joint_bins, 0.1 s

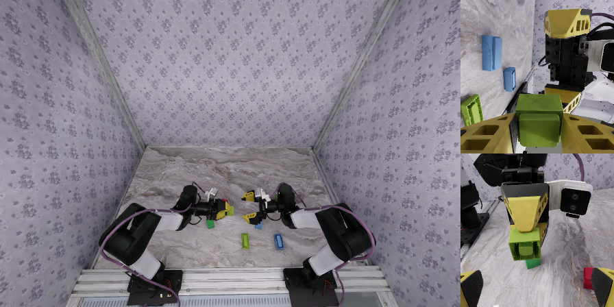R joints 20 92 26 48 -68 -11, 243 -48 140, 2 99 -13, 99 -3 -10, 81. L joints -28 92 28 43 62 -75, 232 21 131, 0 -98 -18, 7 -18 98, 31. Camera -119 37 875, 68 -3 -73, -2 -100 3

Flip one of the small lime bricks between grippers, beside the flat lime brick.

132 129 130 128 132 128 225 128 128 128 134 129 128 55
